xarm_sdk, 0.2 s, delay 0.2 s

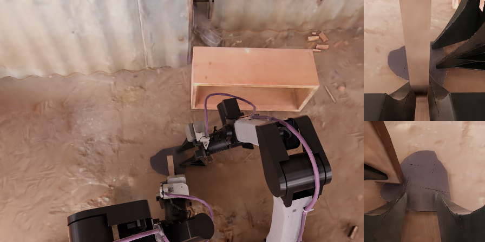R 286 0 20, -21 94 -28, 98 21 0, 39. L 226 24 36, 99 11 -13, 11 -99 3, 13. Camera -1 6 864, 43 -1 -90, 0 -100 1
right.set_servo_cartesian([286.2, -0.4, 19.7, -179.7, -73.8, 102.0])
right.set_gripper_position(385)
left.set_servo_cartesian([225.8, 23.8, 35.7, 168.2, -82.6, 18.1])
left.set_gripper_position(124)

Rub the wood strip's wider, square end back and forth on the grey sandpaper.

right.set_servo_cartesian([284.9, -3.4, 42.8, -179.0, -73.3, 101.0])
right.set_gripper_position(378)
left.set_servo_cartesian([226.8, 25.6, 67.7, 176.2, -81.3, 9.1])
left.set_gripper_position(0)
